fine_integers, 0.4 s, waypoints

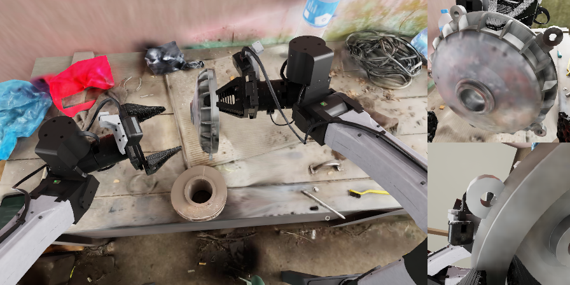R 387 2 293, 5 99 -13, 27 -14 -95, 14. L 355 97 247, 36 -93 -8, -93 -35 -14, 94. Camera 109 17 704, 42 -3 -91, -7 -100 0
38738,228,29273,-16978,-2015,-2439,1429,35550,9660,24667,14922,-11825,15199,9400

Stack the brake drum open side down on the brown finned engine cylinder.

37497,310,32150,-16012,-3587,-3228,0,35701,9746,24696,15043,-11745,15180,9400
